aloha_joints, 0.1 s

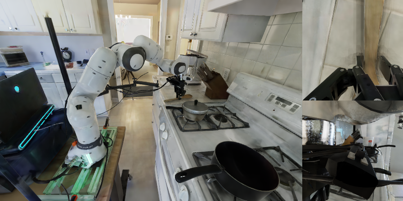R joints 29 34 9 -84 -7 118 20, 580 419 19, 1 0 -100, -37 93 0, 30. Camera 322 -503 496, 2 88 -48, 100 -2 1
[0.501, 0.595, 0.163, -1.462, -0.116, 2.067, 0.356, 0.36]

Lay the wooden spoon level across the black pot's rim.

[0.465, 0.512, 0.170, -1.490, -0.100, 2.006, 0.316, 0.00]
